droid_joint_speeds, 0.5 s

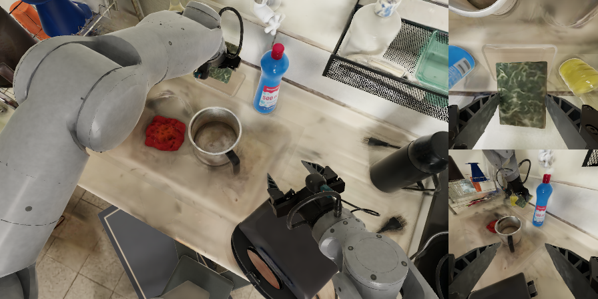R joints -31 -12 15 -129 78 25 -4, 407 -81 287, 56 63 -54, 75 -67 -1, 78. L joints 160 93 -83 -55 -5 -27 4, 660 207 198, 48 1 -88, -1 100 0, 69. Camera 191 -45 867, 32 17 -93, 47 -89 0

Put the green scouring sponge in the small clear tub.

[0.00, 0.00, 0.00, 0.00, 0.00, 0.00, 0.00, 0.05, 0.20, -0.01, 0.00, 0.12, -0.01, 0.08, -0.01, 0.66]
